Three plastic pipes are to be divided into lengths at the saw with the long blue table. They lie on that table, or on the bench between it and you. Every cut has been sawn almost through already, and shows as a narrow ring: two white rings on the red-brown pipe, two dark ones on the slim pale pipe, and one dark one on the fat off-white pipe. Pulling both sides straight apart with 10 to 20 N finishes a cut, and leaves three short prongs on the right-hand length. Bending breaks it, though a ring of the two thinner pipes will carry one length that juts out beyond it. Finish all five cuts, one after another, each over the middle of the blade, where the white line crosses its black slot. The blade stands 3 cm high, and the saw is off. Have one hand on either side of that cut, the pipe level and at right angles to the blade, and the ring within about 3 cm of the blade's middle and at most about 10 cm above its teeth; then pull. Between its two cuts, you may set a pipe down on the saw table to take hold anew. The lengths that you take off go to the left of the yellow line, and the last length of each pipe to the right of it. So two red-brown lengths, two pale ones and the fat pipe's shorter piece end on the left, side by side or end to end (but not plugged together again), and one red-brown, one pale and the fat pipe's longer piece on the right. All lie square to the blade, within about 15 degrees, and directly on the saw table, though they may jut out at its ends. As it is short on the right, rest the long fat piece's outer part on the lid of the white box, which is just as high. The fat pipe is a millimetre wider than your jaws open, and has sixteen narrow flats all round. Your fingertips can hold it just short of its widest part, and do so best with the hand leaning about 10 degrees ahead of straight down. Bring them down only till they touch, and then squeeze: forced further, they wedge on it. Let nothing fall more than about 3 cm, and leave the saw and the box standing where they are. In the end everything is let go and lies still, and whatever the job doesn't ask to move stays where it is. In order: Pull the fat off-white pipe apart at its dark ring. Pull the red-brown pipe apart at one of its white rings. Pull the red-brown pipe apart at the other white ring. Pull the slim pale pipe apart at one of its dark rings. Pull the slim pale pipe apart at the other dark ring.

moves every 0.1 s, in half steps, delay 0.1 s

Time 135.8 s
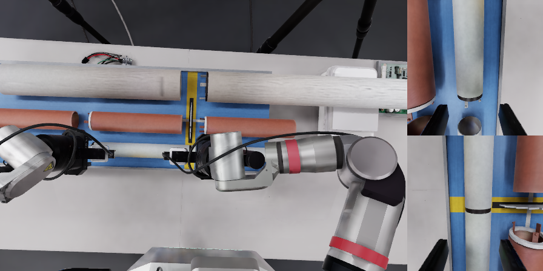C592 R503724233480598498505503600058e576644233 L421725236519598496497496400059e379621200

R522500501 L534500502
R522500499 L534500502
R522502499e521506489 L532500502
R514502499e514508491 L520498503
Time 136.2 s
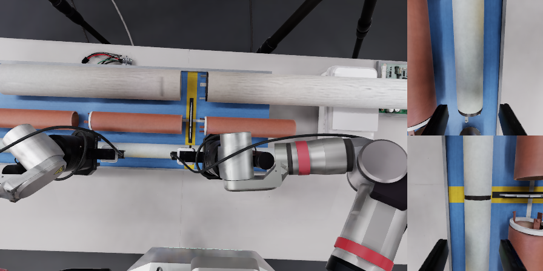C592 R508725233481598498504503600058e581644232 L427725236519598496497496400059e380623202

R510498501 L520498503
R512498501 L526500503
R516500501 L532500500
R514500499 L528498501
